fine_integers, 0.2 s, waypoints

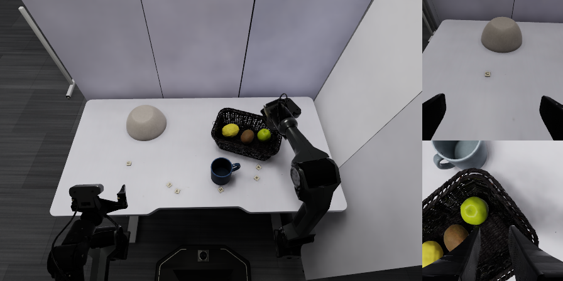R 397 -292 168, 29 -26 -92, -82 -56 -10, 29. L 127 299 222, 85 6 -52, 5 -100 -3, 100. Camera -142 -29 946, 53 -1 -85, -1 -100 0
39749,-29177,16817,26308,-14211,5948,2868,12680,29880,22173,-26982,-417,-15101,9980

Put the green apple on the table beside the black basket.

39820,-29142,16779,26349,-14212,6049,2140,12685,29870,22180,-26985,-418,-15108,9980
